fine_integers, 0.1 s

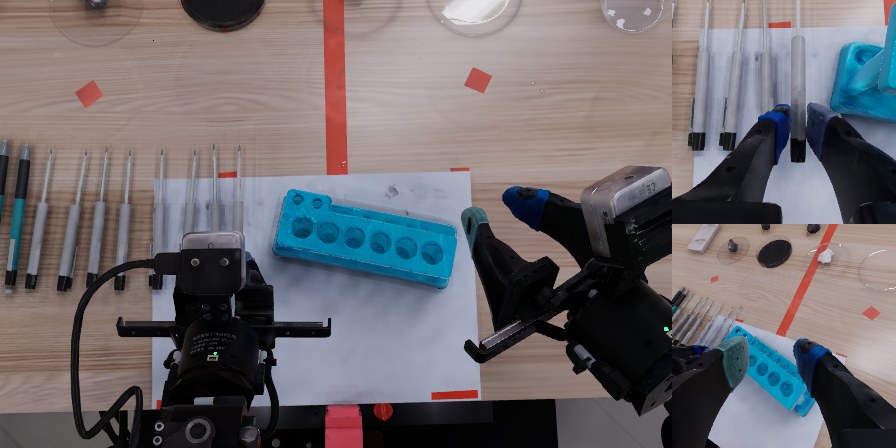R 231 -101 202, 71 51 -49, 41 -86 -30, 29. L 215 90 42, 70 -3 -72, -4 -100 0, 9. Camera 157 8 698, 13 -1 -99, -3 -100 0
23082,-10114,20151,-23446,-3201,-12221,2929,21501,9031,4243,28974,-525,11779,897

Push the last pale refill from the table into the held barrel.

22766,-11069,20108,-23555,-4636,-12908,2992,21727,8997,4238,28990,-544,11817,0
